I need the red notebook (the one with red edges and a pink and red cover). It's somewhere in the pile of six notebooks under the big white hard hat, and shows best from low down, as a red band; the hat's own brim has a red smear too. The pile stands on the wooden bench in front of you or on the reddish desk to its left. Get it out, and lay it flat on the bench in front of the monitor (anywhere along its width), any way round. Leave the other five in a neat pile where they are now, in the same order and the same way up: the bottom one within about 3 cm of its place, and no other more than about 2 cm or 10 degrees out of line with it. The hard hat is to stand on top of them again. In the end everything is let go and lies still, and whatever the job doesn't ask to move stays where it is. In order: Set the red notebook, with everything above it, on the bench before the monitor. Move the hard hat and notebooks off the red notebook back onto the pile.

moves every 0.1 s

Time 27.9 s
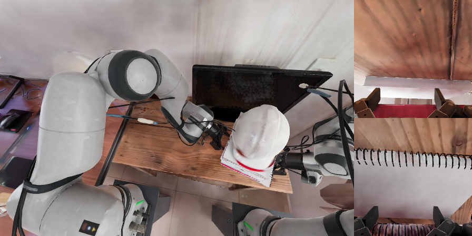C559 R595690297445579528454500411089e592526276 L555691317570562465545501589089e457551315

R458491520502496503500 L485481499498497495500
R456490520502496504500 L483482499498497495500
R455490521502496504500 L483482500498497495500
R456490520502496503500 L485482501498498496500
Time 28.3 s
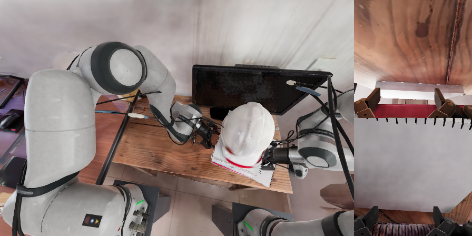C559 R583690302443579525459500409089e586525277 L542691320572562468540501592089e448547316

R458491519502497503500 L486482500499498496500
R455490519502496504500 L484483500498498495500
R454490520502496504500 L483484500498497495500
R456490520502496504500 L485484501498497495500
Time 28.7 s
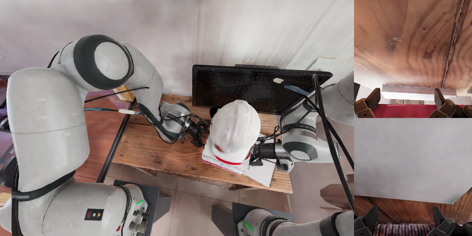C559 R570690307442578522464500407089e581525279 L528691323573562472535501594089e441544316

R455490520501496503500 L485484502499497496500
R455490519501496503500 L485484501499497495500
R456490519502497503500 L486484501499498495500
R454494519502497504500 L485488502499498495500
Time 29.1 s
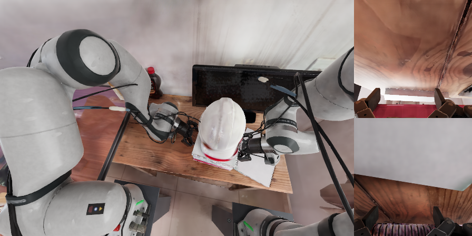C559 R557690312442579519469500405089e574525280 L515691326575562476530500595089e434541316

R455498519501497504500 L486492503499498495500
R462499517501497504500 L493493501498498495500
R469505513501498504500 L501499499498499495500
R476508510501499504500 L509503498499500495500
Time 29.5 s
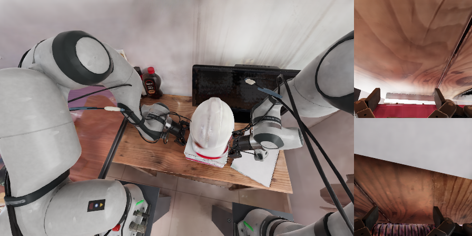C559 R549693315441579517472500404089e571528283 L506693328576562479527501596089e429542317

R480507509501499504500 L512502497499500496500
R481504509501499504500 L513500497499500496500
R483500509502500504500 L516497498500501495500
R485498507502500503500 L517495497500501495500
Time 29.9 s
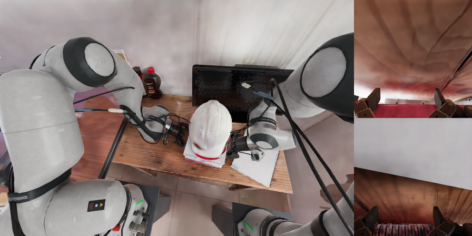C559 R547700316441579516473500404089e571533288 L504700328576562479526501597089e428547319

R488498506501500504500 L514494496499501496500
R490495506501500504500 L511491497499501496500
R490493506502500504500 L512490498499501496500
R493492504502500503500 L511490497499501496500
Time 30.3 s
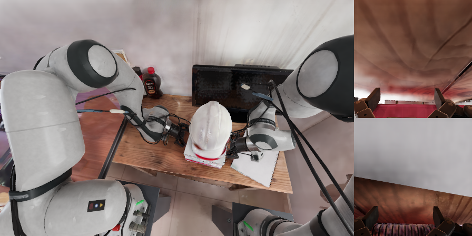C559 R547701315440578516473499404089e571535289 L504701328576561479526501597089e428549320

R496492504501500503500 L510490497500501496500
R499492504501499503500 L509490498500501496500
R500492503501500503500 L509490499500501496500
R498492504502500503500 L509490499499501497500
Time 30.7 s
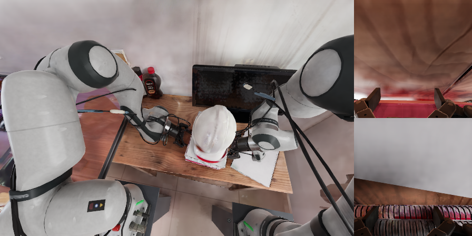C559 R549700316438577517473500404089e572535289 L503702328576562479526500596089e428549320

R500500500500500500500 L500500500500500500500
R500500500500500500500 L500500500
L500501500
hold
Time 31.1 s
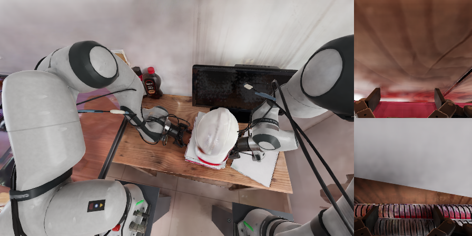C559 R549700316438577517473500404089e573535288 L503702328575562479526500596089e428550320

hold
R504497499 L501496500499501497500
R508496496 L502493501499501495500
R509493495 L498492502499500495500
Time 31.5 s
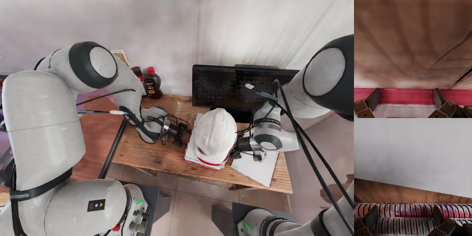C559 R550699316438577518473500404089e573534288 L503701328578559478527500596089e427550320

R506491496 L495494502
R502492499 L493499500
R499494499 L496499500
R496498499 L501500499
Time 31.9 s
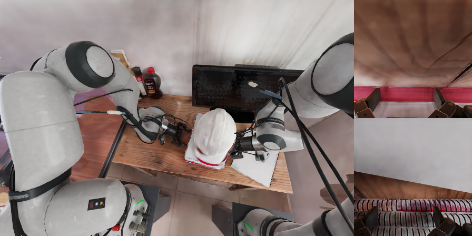C559 R551696316438576518473500404089e574532286 L501701329579558479526500596089e426550320

R494500500 L503501499
R493501501 L504502499
R494501501 L504503499
R495501501 L503503500
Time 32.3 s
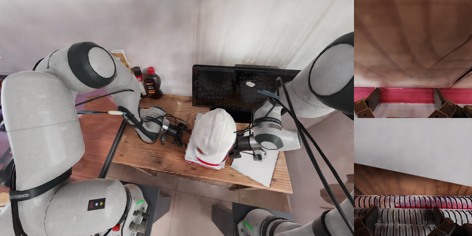C559 R548696316438576518473500404089e572531286 L502701328579558478527500596089e426550320

R495501501 L503502500
R493500502 L503502500
R491500503 L503502499
R489499503 L504503499
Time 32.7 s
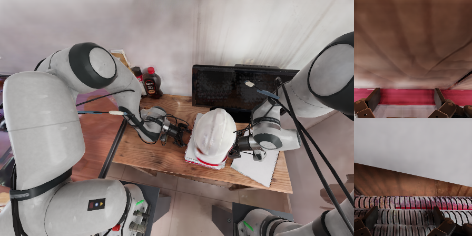C559 R548696316439577518473500404089e572531286 L503702328578558479527500596089e426551321

R487499503 L505503499
R485499504 L505502499
R484498504 L505502499
R500500500500500500500 L500500500
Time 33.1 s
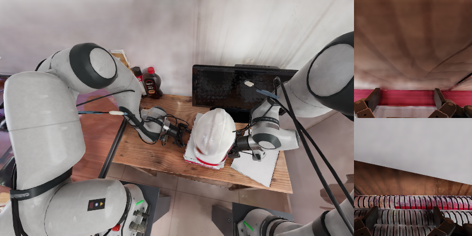C559 R548696316439578518473500404089e571531286 L503702328578558479527500596089e426551321

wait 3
R497500500 L501500500
R494501500 L502501500
R492501501500499501500 L502501500
R490501501 L503501500
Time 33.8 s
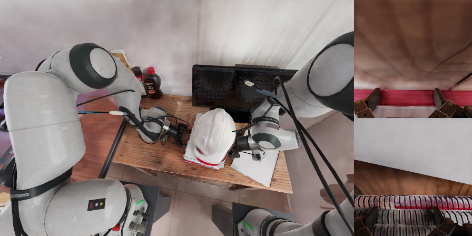C559 R548696316440578518473501404089e571531286 L503702328578558479527500596089e426551321

R488501501 L504502500500500501500
R488501501 L504502500
R488501501 L503502500
R488501501 L503501500
R488501501 L503501500
R488501501 L503501500
R488501501 L503501500
R488501501 L503501500
R488501501 L503501500
R496502499 L504499500
R504502497 L505496500
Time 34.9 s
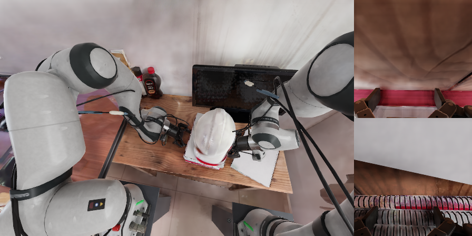C559 R548697316439577518473501404089e572531286 L503702328578559479527500596089e427551321

R507504496 L506494500
R511506496 L506491499
R506509498 L507486499
R501512499 L508483498
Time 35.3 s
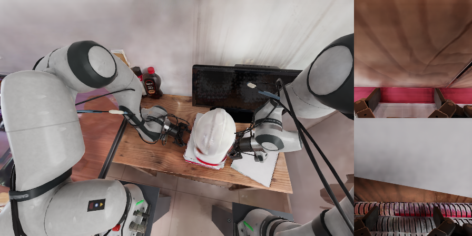C559 R551699315438577518473500404089e574533287 L503701328577560479527500596089e427549320

R497511500 L508479498
R497508501 L509475498
R497504501 L510479498
R497504501 L510485498
